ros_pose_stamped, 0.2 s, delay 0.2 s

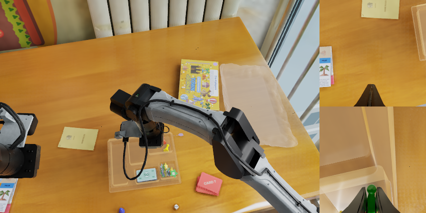R 382 -10 17, 8 -18 -98, 95 -28 12, 11. L 295 304 221, 35 -9 -93, -27 -96 0, 0. Camera -34 85 835, 54 -14 -83, -25 -97 0
right_pose: {position: {x: 0.3817, y: -0.0098, z: 0.0169}, orientation: {x: 0.800, y: 0.592, z: -0.024, w: 0.096}}
right_gripper: {position: 0.0115}
left_pose: {position: {x: 0.2949, y: 0.3042, z: 0.2211}, orientation: {x: 0.974, y: -0.136, z: 0.182, w: 0.023}}
left_gripper: {position: 0.0000}

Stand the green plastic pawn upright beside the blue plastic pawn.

right_pose: {position: {x: 0.3808, y: 0.0036, z: 0.0699}, orientation: {x: 0.814, y: 0.573, z: 0.054, w: 0.084}}
right_gripper: {position: 0.0006}
left_pose: {position: {x: 0.2948, y: 0.3042, z: 0.2213}, orientation: {x: 0.973, y: -0.136, z: 0.183, w: 0.024}}
